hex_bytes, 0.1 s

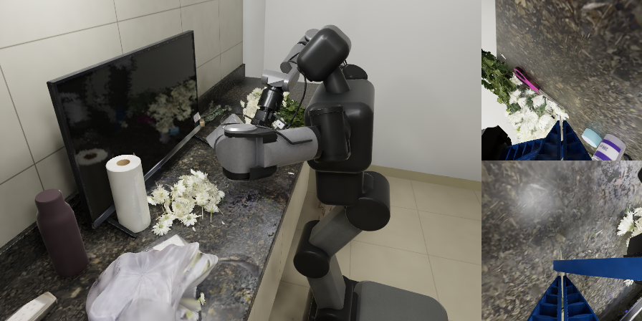R 42 623 1189, -36 82 -45, -40 -57 -72, 1. L 48 632 1171, 36 62 70, -74 64 -19, 2. Camera 720, 0 50 87, 100 0 0

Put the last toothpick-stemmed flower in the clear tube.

7FE8017F8800800800FFA800800800800800800D51
